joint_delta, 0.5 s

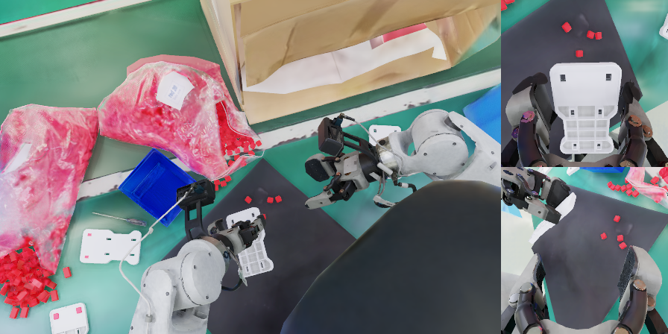R joints -117 -58 106 -123 -18 -29 56, 287 -184 153, 43 77 -47, 56 -63 -53, 87. L joints 60 -69 -38 -106 30 26 -64, 320 -48 113, 11 -59 -80, -43 -75 49, 73. Camera 201 43 1024, 21 -19 -96, -67 -74 0

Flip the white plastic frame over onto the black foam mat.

R548554494527331353479501 L388431747515762671392482
